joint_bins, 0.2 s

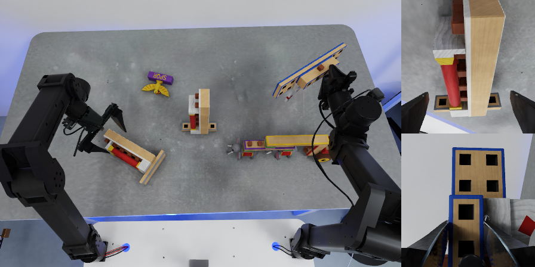R joints -16 87 46 43 -21 90, 463 -381 252, 100 7 0, 0 0 -100, 31. L joints 7 112 92 -85 24 -49, 319 260 101, -22 -42 -88, 85 -53 4, 82. Camera 5 -8 847, 41 0 -91, -1 -100 0

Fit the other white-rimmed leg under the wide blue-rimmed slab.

128 128 128 128 128 128 0 127 130 126 130 128 128 238
